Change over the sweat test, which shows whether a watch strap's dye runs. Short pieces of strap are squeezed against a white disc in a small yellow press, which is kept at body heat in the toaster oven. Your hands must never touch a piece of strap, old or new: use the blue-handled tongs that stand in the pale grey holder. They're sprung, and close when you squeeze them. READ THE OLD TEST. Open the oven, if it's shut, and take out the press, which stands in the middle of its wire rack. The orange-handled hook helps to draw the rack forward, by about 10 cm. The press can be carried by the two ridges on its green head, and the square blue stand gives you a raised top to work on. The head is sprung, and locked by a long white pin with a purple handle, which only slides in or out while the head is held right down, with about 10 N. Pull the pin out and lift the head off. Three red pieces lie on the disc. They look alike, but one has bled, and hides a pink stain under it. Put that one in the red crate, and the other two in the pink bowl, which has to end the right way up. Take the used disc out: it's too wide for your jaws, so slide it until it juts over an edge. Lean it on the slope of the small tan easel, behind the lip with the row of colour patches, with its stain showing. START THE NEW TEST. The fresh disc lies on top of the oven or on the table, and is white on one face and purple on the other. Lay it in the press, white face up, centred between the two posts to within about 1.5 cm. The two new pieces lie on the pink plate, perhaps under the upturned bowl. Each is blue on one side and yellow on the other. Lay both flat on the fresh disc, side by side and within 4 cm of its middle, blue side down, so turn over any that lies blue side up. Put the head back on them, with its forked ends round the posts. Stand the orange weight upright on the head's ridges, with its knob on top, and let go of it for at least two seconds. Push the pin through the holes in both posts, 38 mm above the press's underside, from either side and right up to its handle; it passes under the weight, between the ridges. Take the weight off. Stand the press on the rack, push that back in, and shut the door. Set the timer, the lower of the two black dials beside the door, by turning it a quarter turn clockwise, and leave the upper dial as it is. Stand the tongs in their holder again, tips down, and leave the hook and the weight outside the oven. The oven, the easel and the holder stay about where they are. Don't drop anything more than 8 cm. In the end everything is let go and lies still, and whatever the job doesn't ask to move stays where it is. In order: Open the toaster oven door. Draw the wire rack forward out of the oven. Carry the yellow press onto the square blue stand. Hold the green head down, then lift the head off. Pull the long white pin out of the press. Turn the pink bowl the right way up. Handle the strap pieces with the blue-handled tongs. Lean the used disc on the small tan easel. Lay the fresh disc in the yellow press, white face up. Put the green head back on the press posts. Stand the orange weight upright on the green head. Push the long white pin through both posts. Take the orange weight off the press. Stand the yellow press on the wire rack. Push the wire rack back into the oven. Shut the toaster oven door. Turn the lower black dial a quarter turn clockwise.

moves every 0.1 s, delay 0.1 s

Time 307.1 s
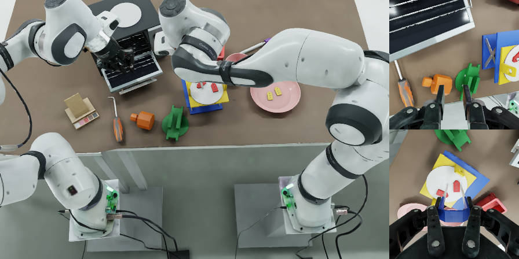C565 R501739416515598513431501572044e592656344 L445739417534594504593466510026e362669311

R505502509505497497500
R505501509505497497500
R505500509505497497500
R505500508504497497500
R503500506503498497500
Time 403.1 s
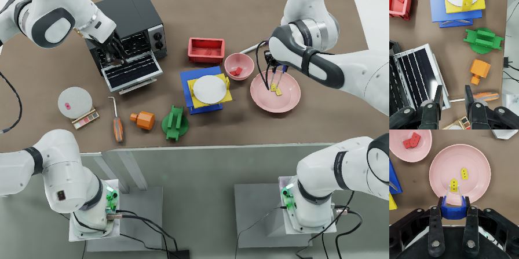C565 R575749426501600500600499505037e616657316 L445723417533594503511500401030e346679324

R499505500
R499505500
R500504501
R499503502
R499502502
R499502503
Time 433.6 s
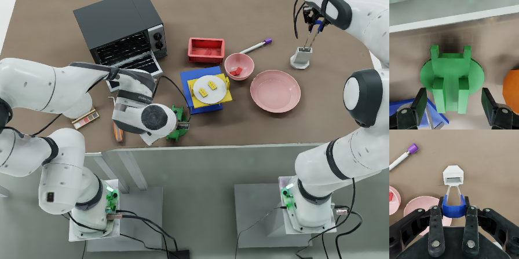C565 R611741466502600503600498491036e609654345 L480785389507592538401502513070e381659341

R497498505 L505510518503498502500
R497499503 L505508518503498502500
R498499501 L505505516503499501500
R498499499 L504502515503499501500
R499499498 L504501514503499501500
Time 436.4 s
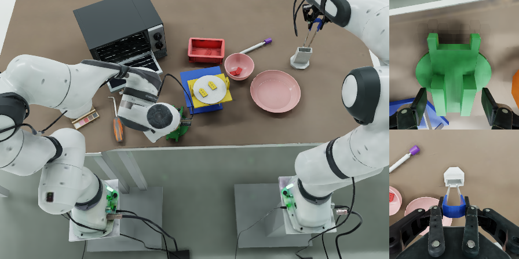C565 R610740467502600503600498492036e609655347 L482788394505591541401500512070e389657342

R502502500503499500500 L498500499
R502507501503500500500 L498501499
R502512502 L498501499
R502517502
R502520502
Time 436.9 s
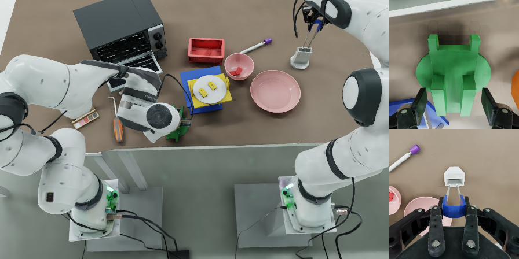C565 R610741467501600503600499492036e609654346 L481788394505591540401500512070e389657342

R502521503
R503521503
R503526504
R503530504
R503533505
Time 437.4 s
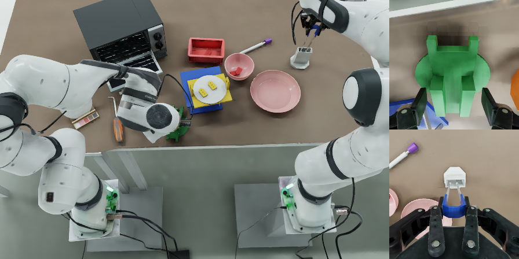C565 R609748466501600504600499493036e609654346 L481788394505591540401500512070e388657342

R504532506
R504529507
R504522508
R504518508
R504516508
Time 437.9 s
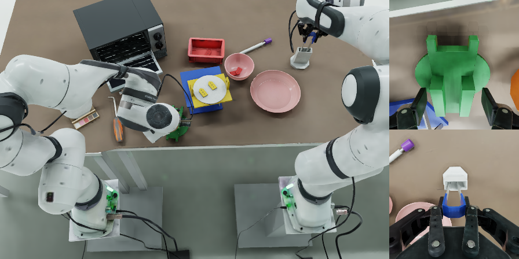C565 R609756465501600504600499493036e609655347 L481788394505591540401500512070e388657342

R504516508
R504517508
R504518508
R504518508
R504515508
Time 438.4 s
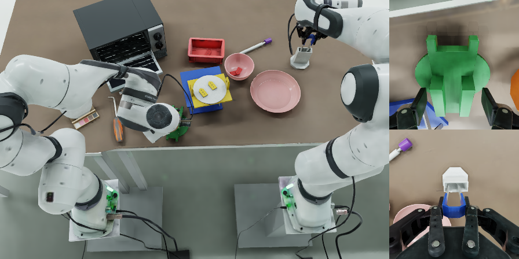C565 R609759465502600504600499493036e609655348 L481788394505591540401500512070e388657342

R504512508
R504509507
R504508507501501500528
R504507506501500500528
R502505505501500500527
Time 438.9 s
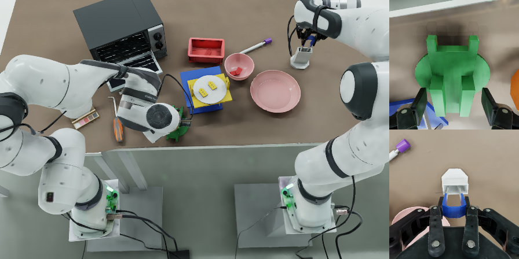C565 R610762466502600505600499492050e609655350 L481788394505591540401500512070e388657342

R501503503500500500514
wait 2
R500498501
R500497501
R500497501
R500498501
R499498500
R499498500
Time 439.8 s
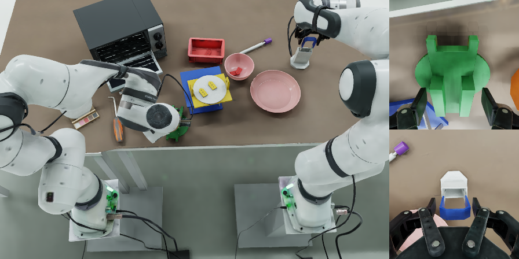C565 R610763467502600506600499492064e609655351 L481788394505591540401500512070e388657342

hold
hold
hold
hold
hold
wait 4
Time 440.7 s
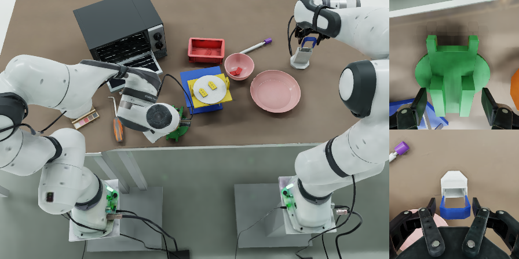C565 R610762467502600505600499492064e609655351 L481788394505591540401500512070e388657342

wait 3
R501486500 L501500501
R501472500 L502500502
R500459500 L502500502
R499451500501501501500 L502500502
R497447501500505503478 L502500502500500500460
R495447502499509504478 L501500502500500500460
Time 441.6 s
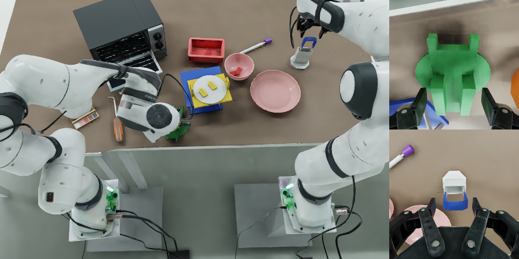C565 R610750468500600504600500492063e609655350 L481787394505591541401500512069e388657342

R494449505498512505479 L501501501500500500460
R490454512497516505495 L501501501499500500460
R487458518496518505500 L500502500499500500460
R485464523496518505500 L500502500499500500460
R481478533494519505500 L500502500499500500460
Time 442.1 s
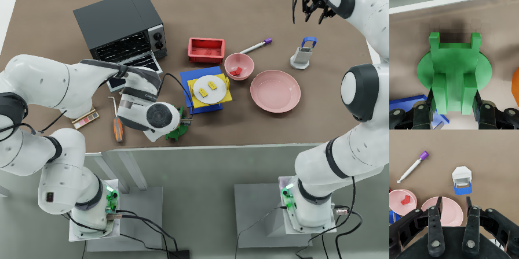C565 R605731470493600501597508476042e609656351 L482787395505591541401500512045e388657342

R477490540493520505500
R478499541493518504500
R479514541493518504500
R480525539493518504500
R482531535493518504500
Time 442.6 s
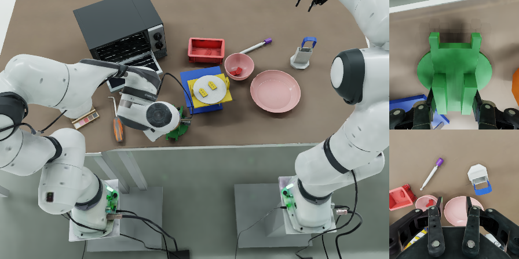C565 R595730482484599496589512457042e606659364 L482787395506591540401501512045e388657342

R485536530492518503500 L500492499
R488540526492518503500 L500483499
R489542524492519503500 L500474499
R491544521492519503500 L500464501500501500490
R494546521493519503500 L499456502500503499490
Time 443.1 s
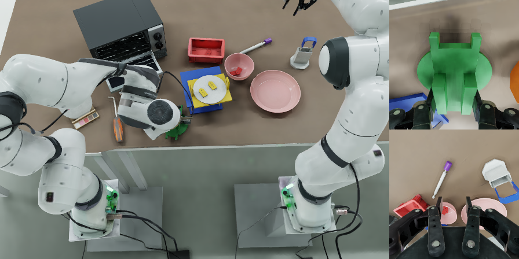C565 R588745489477597488578511439042e604666377 L481784396504592539401499513045e385658342

R496547521493519503500 L498452502500505499490e444519504
R499549519493519503500 L494450507499509499490
R500550518493519503500 L492449512498512499490
R501551517493519502500 L491449516497515498490
R503537515495515501500 L492460512497511498490
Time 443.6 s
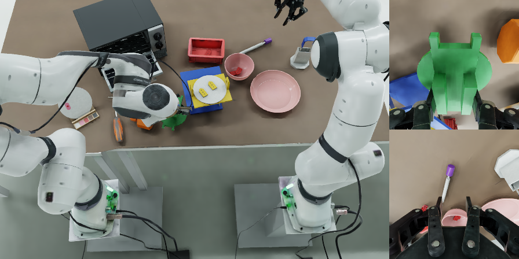C565 R584760492470594483566508425042e603671386 L480771400506592538403497523045e373662343

R503537513495515501500 L492461513497512498490
R503538513494516501500 L493460515498514499490
R503544512493517502500 L494455519498516499490
R503543510494514501500 L497451523498517499490
R502539509496511500500 L499450524498518498490
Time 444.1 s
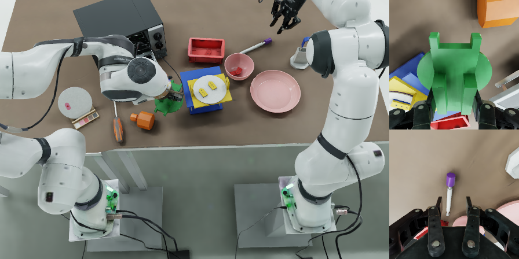C565 R582776493464591479553502415042e602678393 L477757409513593533410497543045e360669345

R501532508498509499500 L501451523498518498490
R499526506499507499500 L505453523498518498490
R497522504500506499500 L509454524498518498490
R495522503500505499500 L512456524498518498490
R494524501500505498500 L520459523498519498490
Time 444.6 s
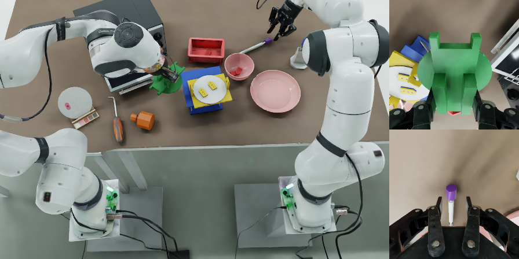C565 R581785494462590478550500413042e602682396 L478744419520594528421498561045e356674350

R494526499500504498500 L526461523498519498490
R494526497500504498500 L529465520499518498490
R497520498501504499500 L536473515499518498490e515515547
R500513499501504499500 L542481509500518498490e519517551
R502508499501504499500 L544486505500517498490
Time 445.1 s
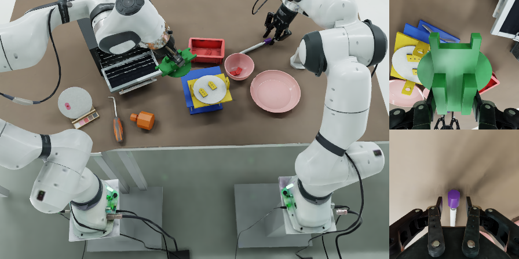C565 R578791494463590478550499413042e600683398 L487735427528594521438501579045e360676361

R503506500501504499500 L544492498501518497490
R503505500501504499500 L542496493502518497490e514529548
R503505500501504499500 L540499490503518496490e511535549
R502504498500504499500 L539503484502518495490
R501502497 L537507479501518493490
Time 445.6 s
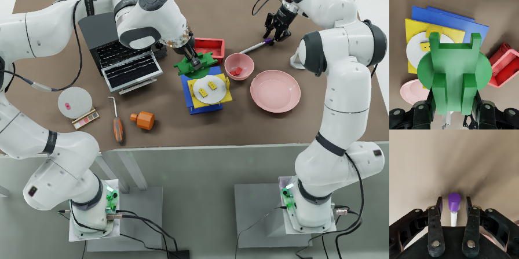C565 R579793494463591480548500412042e600683398 L504737425531594516458499591045e369680376

R500499498 L533508478500518493490e504570560
R501499498 L522503484499514493490e500567551
R501499498 L514505490498509493490
R501499498 L508507497498505493490
R501499498 L503508502499502494490e492547524
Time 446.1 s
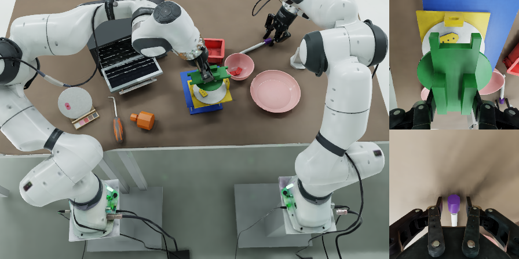C565 R579793494463591480546499411042e600683398 L515745418536593509475500597045e373694392

L501503502500501495490e493542520
L501500500500501495490
L503498499500500495490
L502497500500499495490
L501497501501498495490e495532512
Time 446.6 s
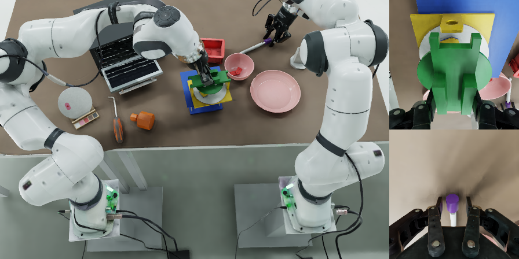C565 R579793493463591480546499411042e601683397 L515751418536593508478501598045e372702396

L501496501501498496490e495533512
L502495501500497495490
L503495500499497495490
L503496501499497494490
L502495502500497495490e495530509
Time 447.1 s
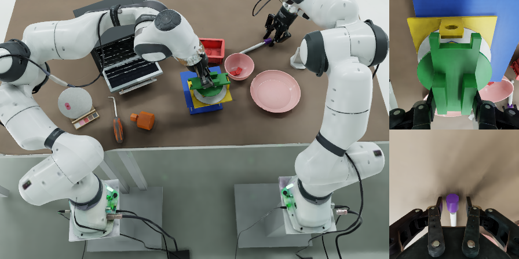C565 R579793493463591480546499411042e601683397 L515754418536593508479500598045e372706398

L501492502500497495490e495528508
L502490501500496495490
L502488501500496495490
L502487502501496495490
L501487502501496495490
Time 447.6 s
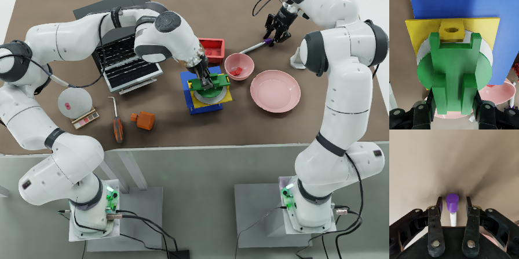C565 R579793493463591480546499411042e601683397 L515755418536593508479500598045e372709399

L501488501500497495490
L500491500499498496490
L499496500
hold
hold
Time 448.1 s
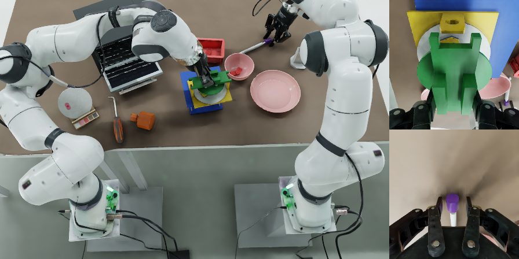C565 R579793493463591480546499411042e601683397 L515752419540591509476501597045e371713400

hold
hold
L498500501
L498500502
L498500502
L499499502
L499499502
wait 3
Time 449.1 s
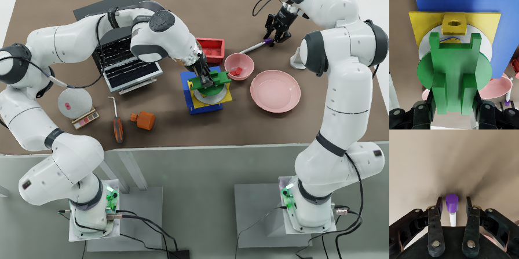C565 R579793493463591480546499411042e601683397 L515752418541591509476502597045e371715400

hold
hold
hold
hold
hold
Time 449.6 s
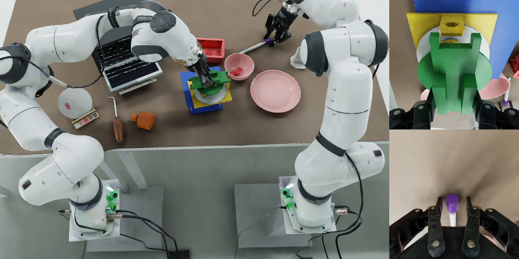C565 R579793493463591480546499411042e601683397 L515752419539591510476500597045e371713400

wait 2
L501501498
L501503497
L500503497
L500503497
L500503497
L500503497
L500506497
L500509497
L500511498
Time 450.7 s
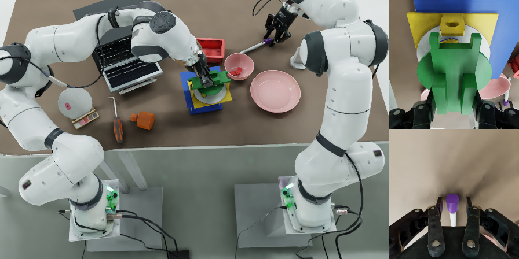C565 R579793493463591480546499411042e601683397 L515752418540591510476500597045e371713400

L500512499
L500513500
L501513501
L501512501
L500512501
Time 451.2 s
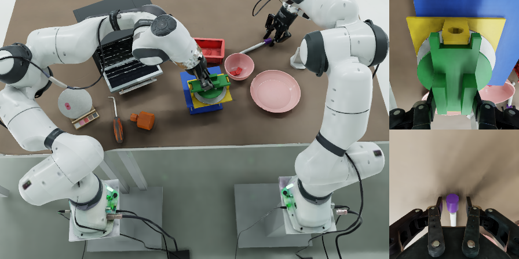C565 R579793493463591480546499411042e601683397 L515757418539591508476501597045e370714400

L500512501
L500511501
L500510501
L500507501
L500504502
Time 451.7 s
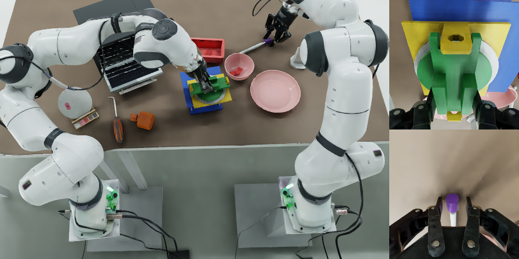C565 R579793493463591480546499411042e601683397 L515760418539592509476501597045e370714400

L500503502
L500503502
L500503502
L500503502
L500503501
L500503500
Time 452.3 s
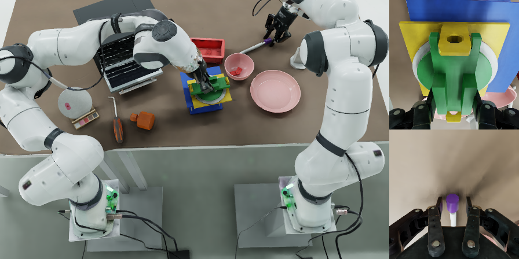C565 R579793493463591480546499411042e601683397 L515760418539591510476500597045e370715400

L500502500
L500502500
L500502500
L500502500
L500502500
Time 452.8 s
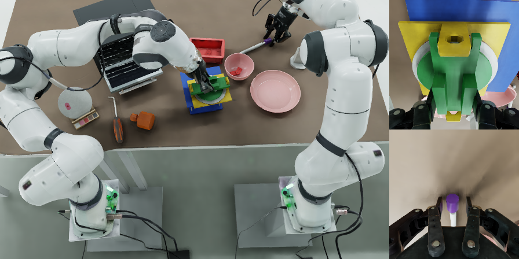C565 R579793493463591480546499411042e601683397 L515760418541591510475501597045e369716400

L500502500
L500502500
L500502500
L500502500500501502525
L500502500500501502525
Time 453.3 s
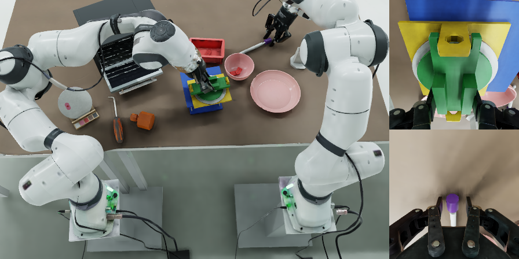C565 R579793493463591480546499411042e601683397 L515760418541591510475501597045e369717400

L500502500500501502525
L501500499500501501518
L504495500500501499506
L504493500
L503493501
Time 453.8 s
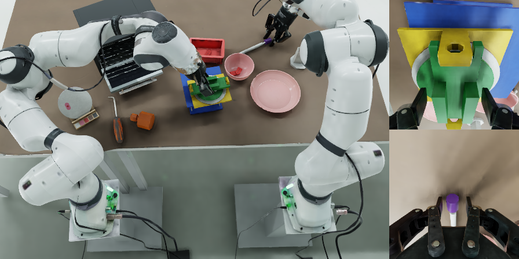C565 R579793493463591480546499411042e601683397 L514763418539592509476501597070e370717401

L502493502
L502495502
L501497501
hold
hold
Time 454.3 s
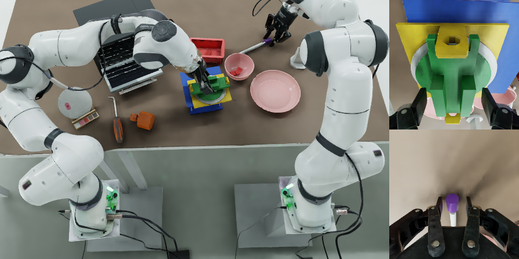C565 R579793493463591480546499411042e601683397 L515761419540591510476500597070e370716401

L496489497
L491477496
L485467495
L479464495
L479475497
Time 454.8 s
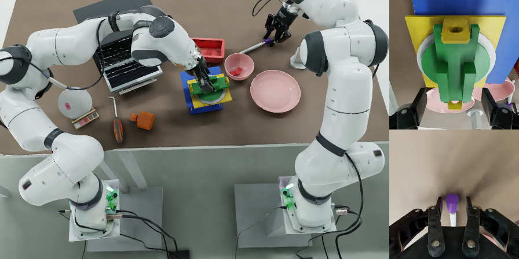C565 R579793493463591480546499411042e601683397 L514752417541590510477501597070e369716400

L483488499
L488500498
L491505496499500503500
L492506495499500503500
L492506495499500503500
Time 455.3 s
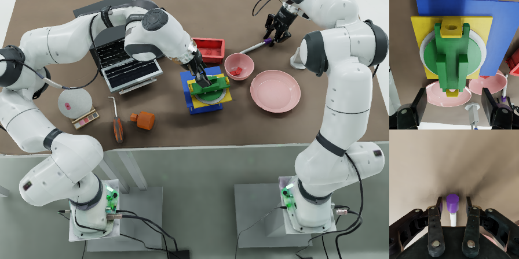C565 R579793493463591480546499411042e601683397 L512748418542590510476500597070e367714399

L493505496
L494503497
L495502499
L496502500
L497501501
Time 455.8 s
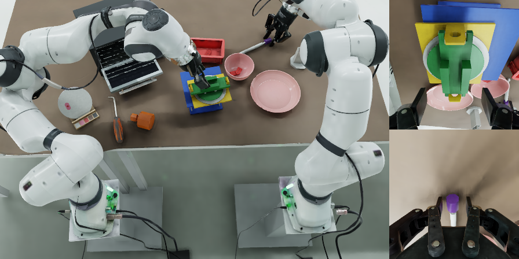C565 R579793493463591480546499411042e601683397 L510749417540591509476501597070e367714398

hold
hold
hold
L502498500
L502498500
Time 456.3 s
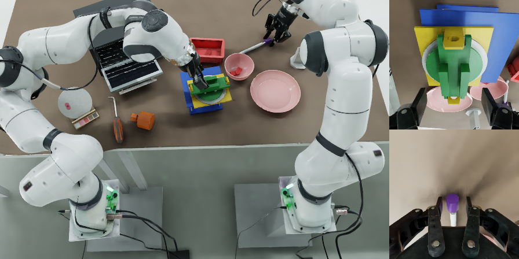C565 R579793493463591480546499411042e601683397 L509750417539592509476500597070e366714398

L502498500
L502498500
L502498500
L502499500
L500499501e499502500
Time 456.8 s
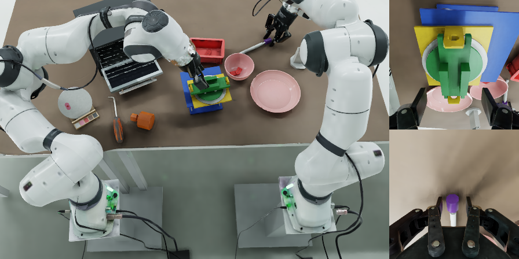C565 R579793493463591480546499411042e601683397 L510750417539591510476500597070e366713398

L498497502498498499500e498500499
L494495503497495499500e494499497
L489492505496492499500e490496493
L484489506495488499500e487493490
L480487507494484499500e483489486
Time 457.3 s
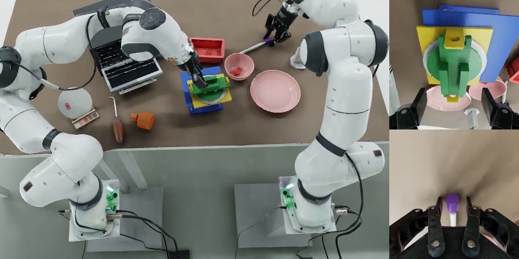C565 R579793493463591480546499411042e601683397 L508748417540591508473503596070e364712396

L475486507494481500500e480486482
L471485506493478500500e478483478
L467485504492475500500e475480474
L464484503491472500500e473478470
L461484502490470500500e472477466
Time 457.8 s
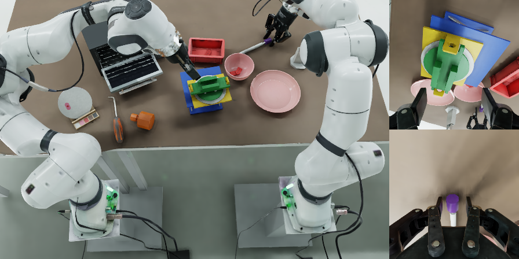C565 R579793493463591480546499411042e601683397 L499741419540591508451514586070e357708390

L460485501489468500500e472475462
L459486499488465500500e473474458
L459487497487463501500e475473455
L459488495486461501500e477472451
L460490493485459501500e480471448
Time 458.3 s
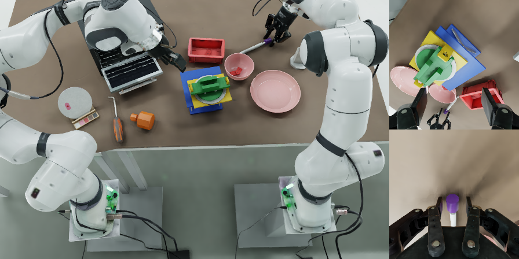C565 R579793493463591480546499411042e601683397 L484734419538592509421527556070e348700376

L460492491485458501500e483470444
L461495489484456502500e486470441
L462497488484454502500e490470439
L465500487483452503500e495470438
L467504486483450503500e500470437
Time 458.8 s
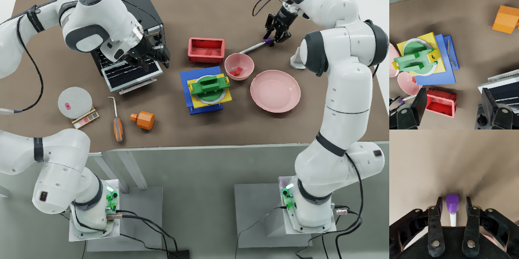C565 R579793493463591480546499411042e601683397 L469729413533594506406533494070e343690353

L470507485482449503500e506470436
L472511485481448504500e511470436
L474514485481447504500e517471438
L476516486480445505500e522472440
L478519486480444505500e527473443
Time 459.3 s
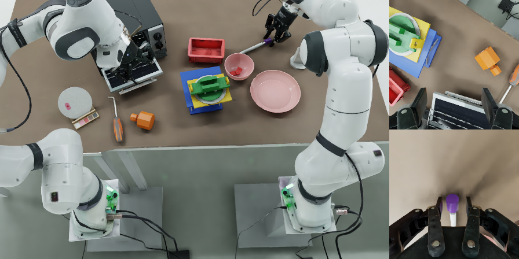C565 R579793493463591480546499411042e601683397 L459732406528596500432520430070e346679331

L481521486479444506500e531474447
L483524487478443506500e535476451
L484526489478443507500e539477455
L486528490477442507500e542478460
L487529491477442507500e544480465
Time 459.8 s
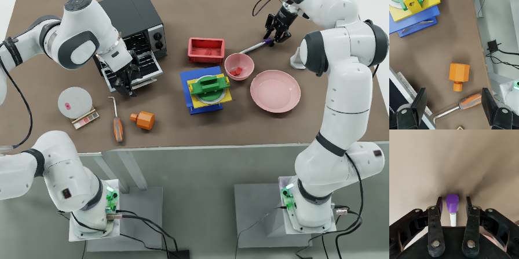C565 R579793493463591480546499411042e601683397 L453739399527596489497490401070e359671314

L488530492476442507500e545481470
L489531494476442508500e545483475
L490531495475443508500e546484480
L491530496475444508500e545485485
L491530497475445508500e544487490
